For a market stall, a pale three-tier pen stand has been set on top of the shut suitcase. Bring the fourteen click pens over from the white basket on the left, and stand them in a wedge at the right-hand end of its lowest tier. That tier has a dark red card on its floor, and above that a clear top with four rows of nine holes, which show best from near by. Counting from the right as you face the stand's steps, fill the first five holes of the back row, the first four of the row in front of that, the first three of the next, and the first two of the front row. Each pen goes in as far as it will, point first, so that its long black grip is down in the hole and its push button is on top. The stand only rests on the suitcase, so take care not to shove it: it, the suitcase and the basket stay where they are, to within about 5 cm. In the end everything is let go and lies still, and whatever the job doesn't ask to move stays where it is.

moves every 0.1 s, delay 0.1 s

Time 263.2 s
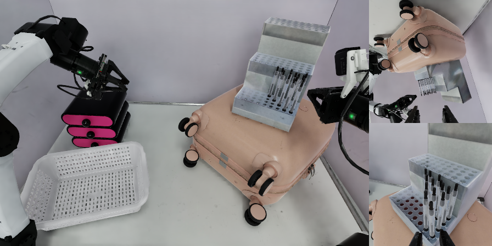C541 R582572360477523594597500524017 L461591391582556512501477597022

R507495483495503497500
R506500488495502497500
R505502491495502497500
R504506495496502497500
R503507498496502497500
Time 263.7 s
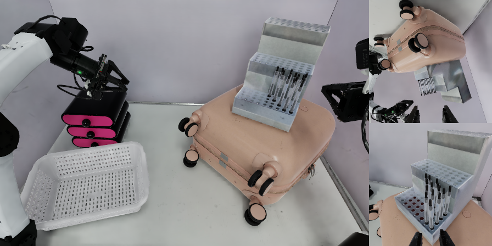C541 R584566354477523594597500524017 L461591391582556512501477597022

R502508500497502497500
R502507500498502498500
R501506501498502498500
R501506501498502498500
R500505501
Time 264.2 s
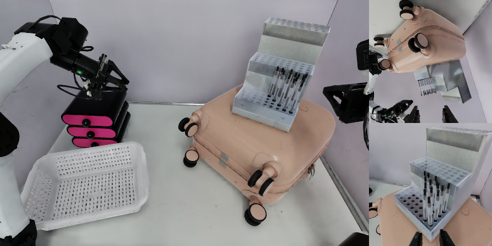C541 R585567353478525594597500523017 L461591391582556512501477597022

R501504501
R500503502
R500502502
hold
hold
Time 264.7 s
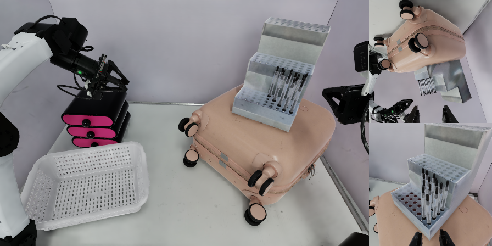C541 R585568354480527594598499521017 L461591391582556512501477597022

hold
hold
hold
hold
hold
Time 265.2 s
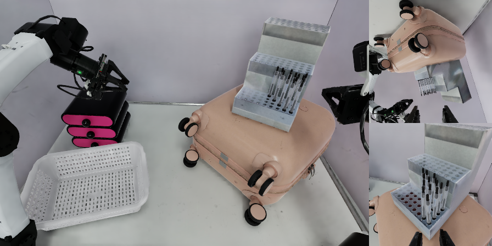C541 R585568354480527594598499521017 L461591391582556512501477597022

hold
hold
hold
hold
hold
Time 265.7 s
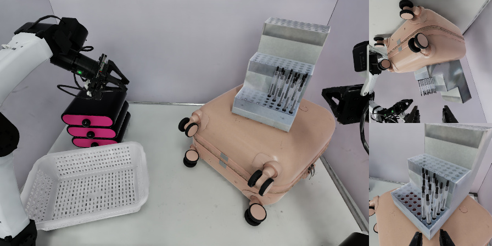C541 R585568354480527594598499521017 L461591391582556512501477597022

hold
hold
hold
hold
hold
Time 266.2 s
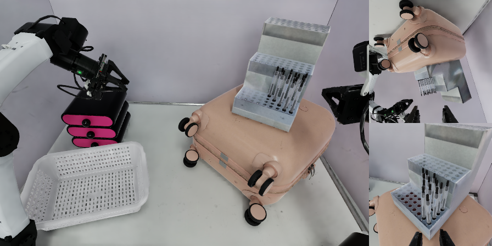C541 R585568354480527594598499521017 L461591391582556512501477597022

done
